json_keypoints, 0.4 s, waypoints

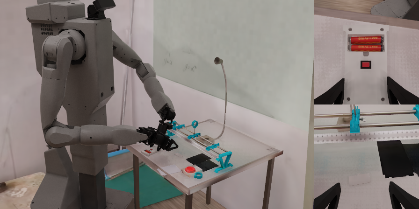R 506 36 92, 54 69 -48, 77 -63 -4, 64. L 377 101 19, -23 -46 -86, -89 46 -1, 55. Camera 994 -1602 950, -31 89 -34, 94 33 0
{"right": {"points": [441.5, -47.3, 150.1, 473.6, 62.3, 94.1, 538.5, 9.2, 90.5]}, "left": {"points": [405.1, 156.0, 121.9, 344.3, 117.8, 18.8, 410.5, 83.6, 19.3]}}

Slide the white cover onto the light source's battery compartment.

{"right": {"points": [472.5, -14.3, 103.9, 484.1, 98.6, 46.2, 558.1, 56.7, 42.0]}, "left": {"points": [405.1, 156.0, 121.9, 348.7, 115.5, 18.9, 406.2, 85.9, 19.3]}}
